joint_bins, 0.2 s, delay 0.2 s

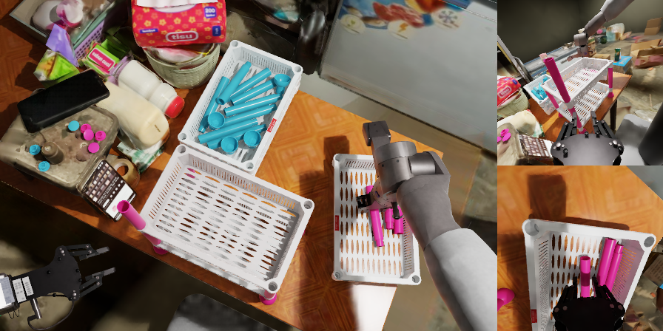R joints 81 7 -123 -45 119 59 -14, 523 -117 22, 4 -6 -100, 48 -88 7, 29. L joints -34 121 118 -126 -13 -60 18, 174 281 228, 71 -65 -25, -70 -69 -18, 28. Camera 172 17 1018, 30 14 -94, 43 -90 0

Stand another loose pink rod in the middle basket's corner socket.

130 127 121 129 131 126 133 56 128 128 128 128 128 128 128 99
